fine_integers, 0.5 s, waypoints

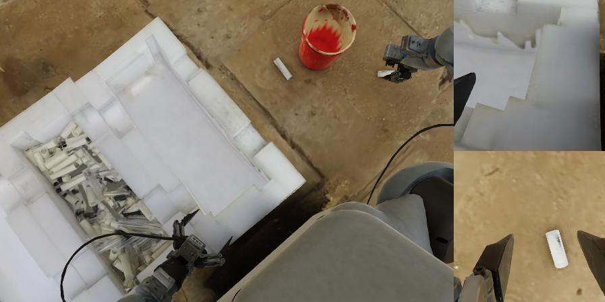R 232 -660 126, 29 2 -96, 59 -79 17, 53. L 205 12 263, 16 -86 -48, -98 -20 1, 101. Camera 143 30 1331, 16 -14 -98, -65 -76 0
23227,-66006,12599,28672,9781,4357,5348,20493,1235,26265,17507,-14263,10192,10140

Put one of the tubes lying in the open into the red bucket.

21973,-71102,5717,28142,10334,2182,5223,17362,-8542,23328,15509,-15473,9413,10140
